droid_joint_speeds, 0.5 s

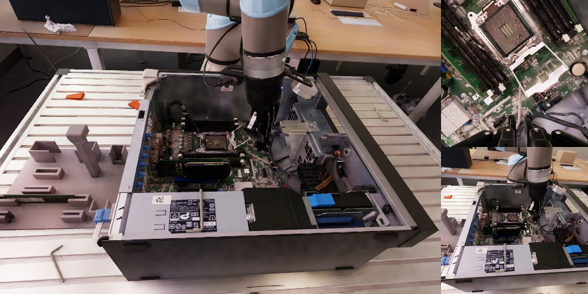R joints 70 -101 142 -135 -78 -71, 375 65 82, 13 17 -98, -78 62 0, 14. Camera 767 -94 484, -68 10 -73, 7 99 7

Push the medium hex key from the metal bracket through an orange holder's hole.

[0.03, 0.26, 0.11, -0.37, 0.00, 0.03, 0.85]
